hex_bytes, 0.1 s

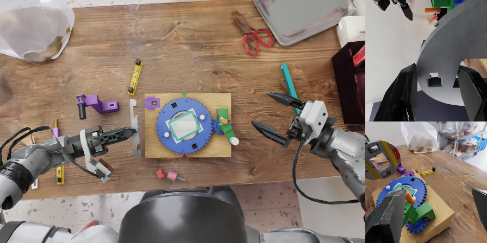R 172 519 156, -85 16 51, 51 -1 86, 67. L -113 558 118, 95 8 30, -17 95 26, 40. Camera 737, 0 97 24, 100 0 0

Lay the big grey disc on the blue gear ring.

8317DB8388B27D37762797F47C78398D97C07FFFFF
